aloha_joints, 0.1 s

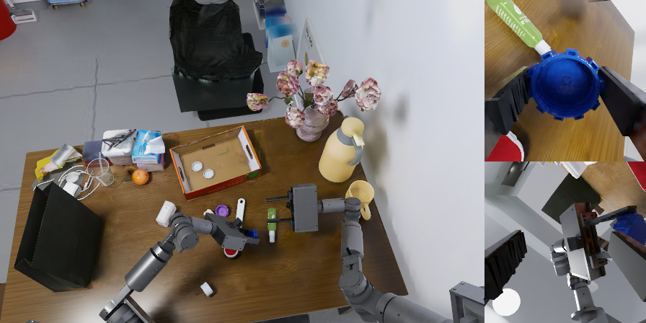R joints 128 -99 -22 -49 30 107 21, 502 -104 158, 0 100 0, -77 0 -64, 70. L joints 56 94 -56 -74 -43 71 -4, 427 -31 111, -2 -77 -64, -73 -43 53, 53. Camera 18 10 1381, 49 -2 -87, -8 -100 -2
[0.979, 1.640, -0.975, -1.292, -0.750, 1.240, -0.068, 0.55, 2.242, -1.734, -0.382, -0.853, 0.515, 1.866, 0.366, 0.73]

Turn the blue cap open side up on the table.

[0.939, 1.711, -0.866, -1.275, -0.598, 1.412, -0.167, 0.44, 2.232, -1.723, -0.416, -0.844, 0.551, 1.857, 0.379, 0.73]
